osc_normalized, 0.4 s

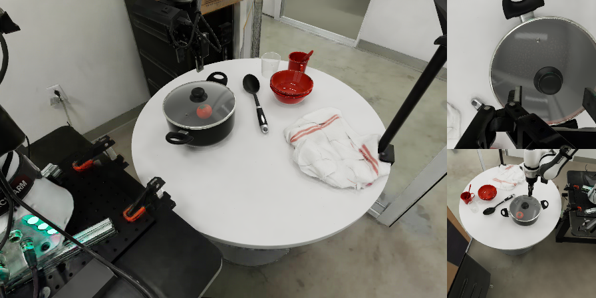R 495 46 282, 1 2 -100, 4 100 2, 70. Camera 66 -430 648, 49 43 -76, 62 -78 -4

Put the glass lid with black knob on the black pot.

[0.004, -0.002, -0.009, 0.004, -0.007, -0.005, -0.57]
